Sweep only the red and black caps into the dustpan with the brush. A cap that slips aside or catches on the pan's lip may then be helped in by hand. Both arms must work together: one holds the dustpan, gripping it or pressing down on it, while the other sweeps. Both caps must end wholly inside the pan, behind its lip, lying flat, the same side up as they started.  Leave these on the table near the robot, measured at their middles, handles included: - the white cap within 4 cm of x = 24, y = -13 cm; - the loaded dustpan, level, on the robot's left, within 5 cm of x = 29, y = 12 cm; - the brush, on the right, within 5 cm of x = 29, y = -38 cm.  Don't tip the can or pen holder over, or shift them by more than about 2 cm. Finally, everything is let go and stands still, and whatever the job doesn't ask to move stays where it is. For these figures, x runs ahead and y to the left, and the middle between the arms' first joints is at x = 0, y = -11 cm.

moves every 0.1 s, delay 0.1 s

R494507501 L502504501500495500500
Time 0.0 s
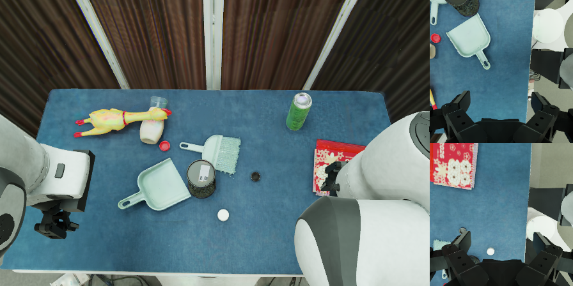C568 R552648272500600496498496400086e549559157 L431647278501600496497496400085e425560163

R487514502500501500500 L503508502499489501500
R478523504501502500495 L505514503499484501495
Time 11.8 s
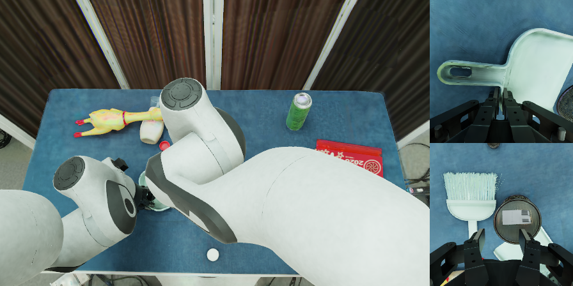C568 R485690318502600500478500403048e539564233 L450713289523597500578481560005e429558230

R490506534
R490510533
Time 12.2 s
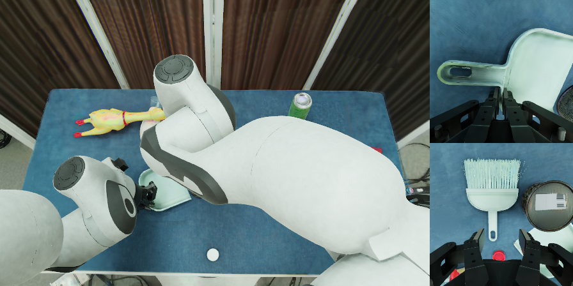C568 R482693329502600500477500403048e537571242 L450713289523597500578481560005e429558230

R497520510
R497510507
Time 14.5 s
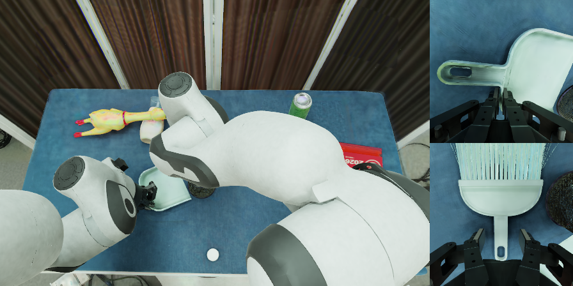C568 R481714333504600498476499403048e533584254 L450713289523597500578481560005e429558230

R499504501501499500460
R499502501501499500460
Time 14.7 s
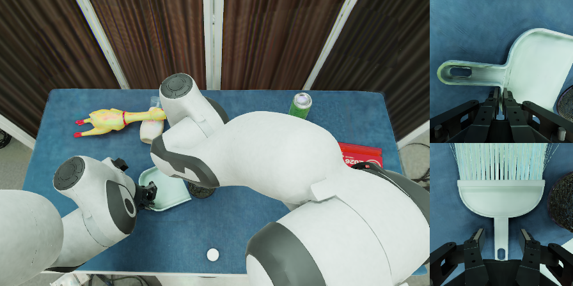C568 R481716334504600499477500403044e532585254 L450713289523597500578481560005e429558230

R499501501500500500460
R500501500500500500466
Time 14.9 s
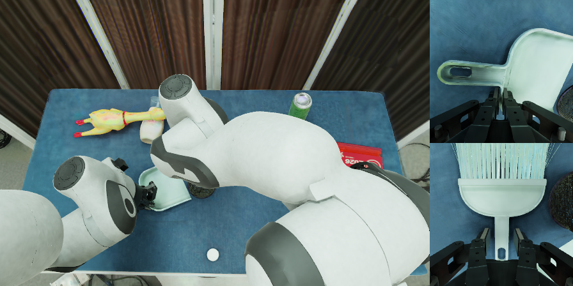C568 R481716334504600499477500403030e532585254 L450713289523597500578481560005e429558230

R500501500500500500476
R499501500500500500481
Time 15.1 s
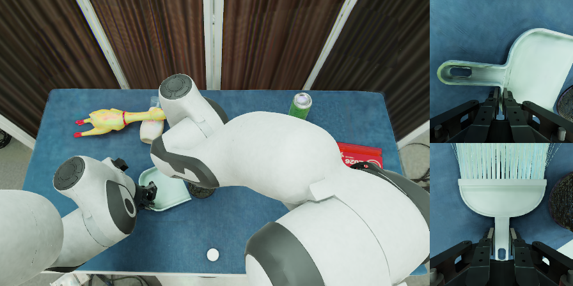C568 R481716334504600499477500403020e532585254 L450713289523597500578481560005e429558230

R499501500500500500481
R499501500500500500481
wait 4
R500492501500498501490 L500492500500499501496
R500483503500495501490 L500484500499498501496
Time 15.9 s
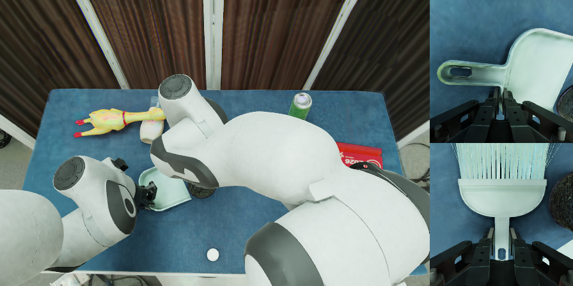C568 R481716334504600499478500402020e532584254 L450713290523597501578482560005e430558228

R507472503500489502490 L495474499499496502496
R514468501500485502490 L490471498498493502496
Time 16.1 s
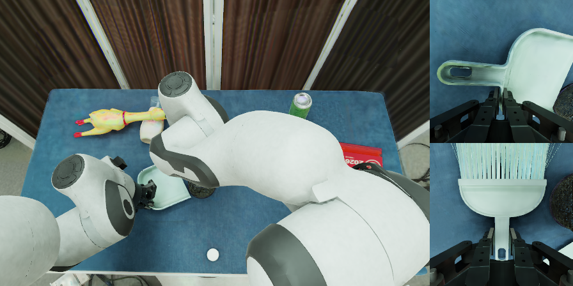C568 R481712335503600500483500401020e533583253 L450709290522598501577482562005e430557225

R522477497499483503490 L480480497497490504496
R524487494499482503490 L475490497496489505496
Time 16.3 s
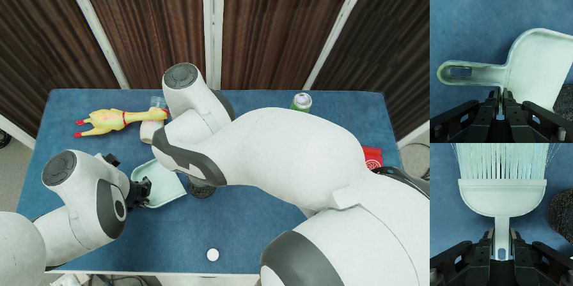C568 R484706335501600500495500400020e537580251 L447704290520598501573485567005e431554218

R525494493499481503490 L475502499497490505496
R526494494500481503490 L480508499497491504496
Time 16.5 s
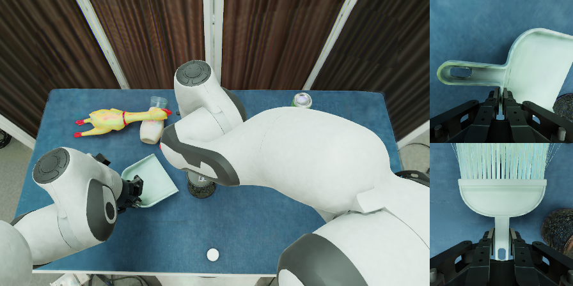C568 R491704334499600499512500401020e541577249 L441703289516599500566490574005e430554216

R527494492500482503490 L487512499497493503496
R527495492500482503490 L489514500498494502496
